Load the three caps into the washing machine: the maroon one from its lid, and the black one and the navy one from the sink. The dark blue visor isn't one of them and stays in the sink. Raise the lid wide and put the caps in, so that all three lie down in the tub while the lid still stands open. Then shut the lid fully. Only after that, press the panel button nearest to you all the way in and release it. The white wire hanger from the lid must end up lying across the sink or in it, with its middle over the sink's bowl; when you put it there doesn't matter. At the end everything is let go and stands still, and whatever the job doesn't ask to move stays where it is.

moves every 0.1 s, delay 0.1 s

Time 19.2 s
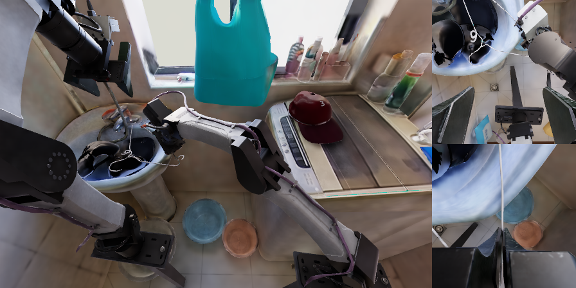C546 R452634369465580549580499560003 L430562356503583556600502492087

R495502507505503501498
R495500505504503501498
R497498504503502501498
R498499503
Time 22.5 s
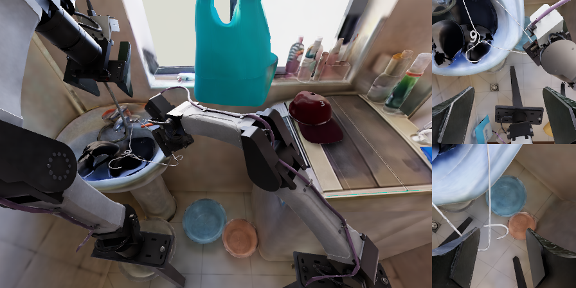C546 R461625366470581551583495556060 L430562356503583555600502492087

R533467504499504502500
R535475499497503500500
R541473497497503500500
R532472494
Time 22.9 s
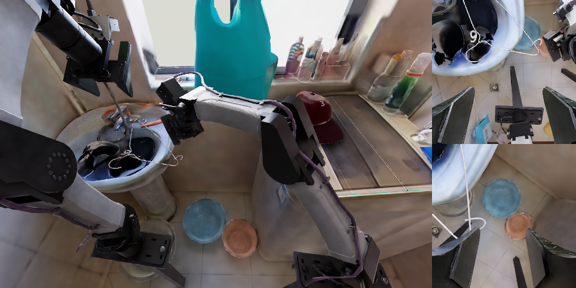C546 R470618370472580554586496551060 L430562356503583556600502492087

R535466495498502502500
R537465495498502502500
R544468493497502500500
R535474493
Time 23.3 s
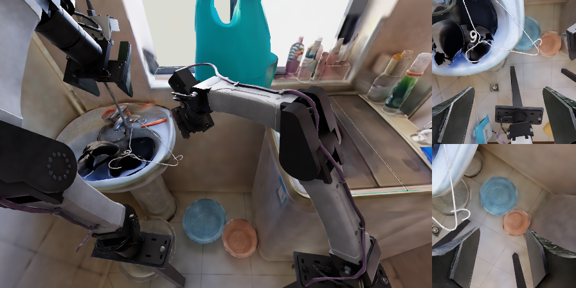C546 R480611371474580554588496548060 L430562356503583556600502492087

R536474492498501500500
R538476489497501500500
R546475488497502500500
R535475490
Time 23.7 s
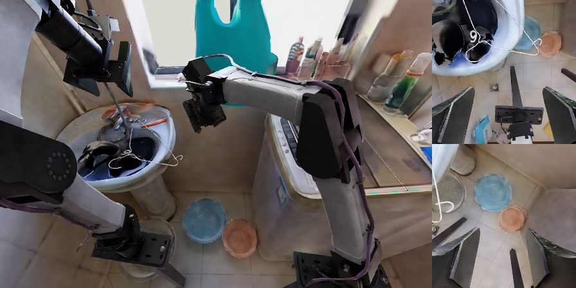C546 R490607372476580554589496545060 L430562356503583556600502492087

R537474491498502501500
R538476488498502501500
R545477486497502500500
R536480486497501500500
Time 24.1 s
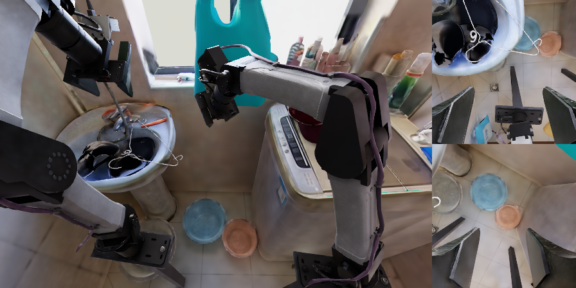C546 R500601373478580555591497541060 L430562356503583556600502492087

R537478488498501501500
R538480485498501501500
R545480483497502501500
R535481485
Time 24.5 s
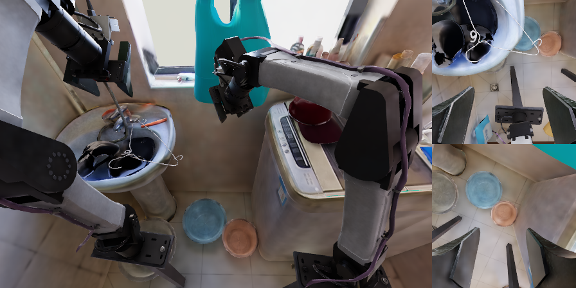C546 R511597373480580556593497538060 L430562356503583556600502492087

R535480486499502501500
R536482484498501501500
R542483482498502501500
R533485483
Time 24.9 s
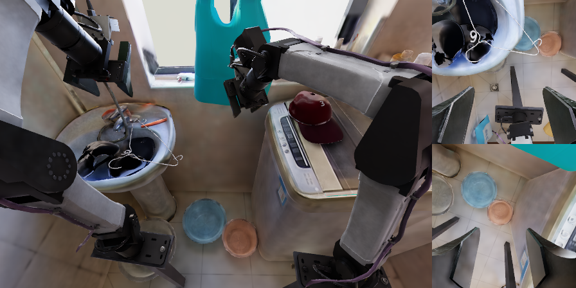C546 R522592373482580558594497533060 L430562356503583556600502492087

R535484483499501501500
R535484483498501501500
R541484482498501502500
R533487483
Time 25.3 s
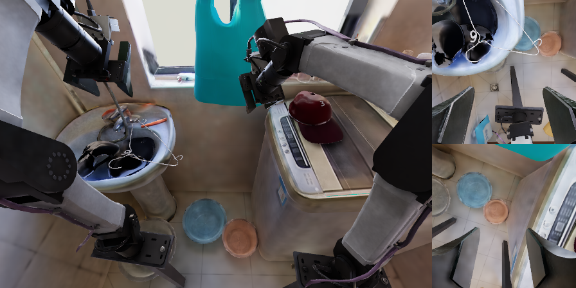C546 R534588373485579559596497529060 L430562356503583556600502492087

R533487483498501502500
R533488484498501501500
R539488485498502502500
R531489485
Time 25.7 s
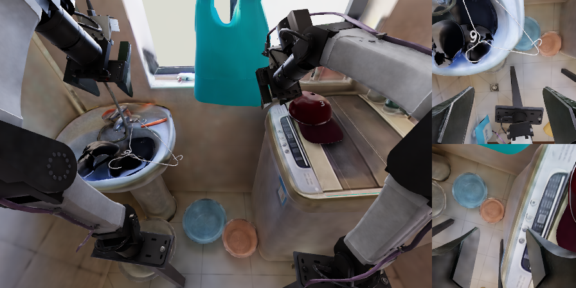C546 R545585373487579560597497525060 L430562356503583556600502492087

R531488488500501502500
R530489491500501502500
R535490494499501502500
R527490493
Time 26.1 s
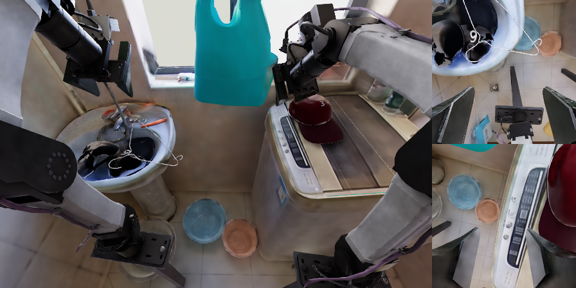C546 R557583373490579561598497520060 L430562356503583556600502492087

R525489499500501502500
R524492506500501502500
R530495512500501502500
R524502508498501502500
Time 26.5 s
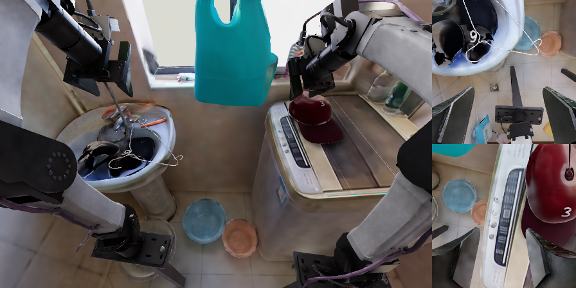C546 R567580376493577563599497515060 L430562356503583556600502492087

R523507509497501502500
R522506512497500502500
R524504517499501503500
R521504511498501502500
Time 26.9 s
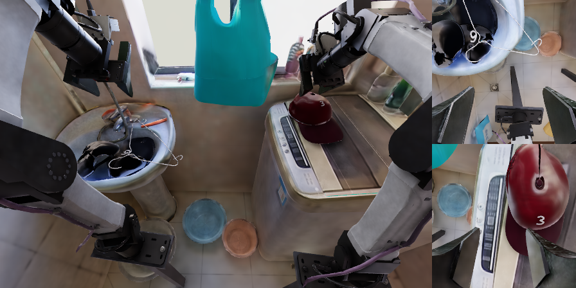C546 R577581382496577564599496511060 L430562356503583556600502492087

R517505507498500502500
R512503506498499502500
R511503506499499503500
R510505504498499503500
